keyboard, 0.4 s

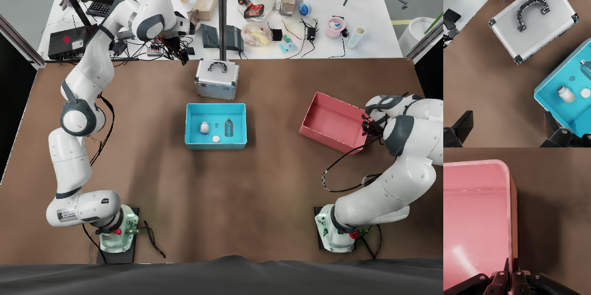R 749 1232 572, -11 99 5, 88 12 -45, 4. L -209 932 819, 5 100 8, 70 2 -71, 88. Camera 1315, -1 93 37, 100 1 0

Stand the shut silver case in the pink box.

R> r28 w2 x4 L> d12 f13 w12 i3 l3
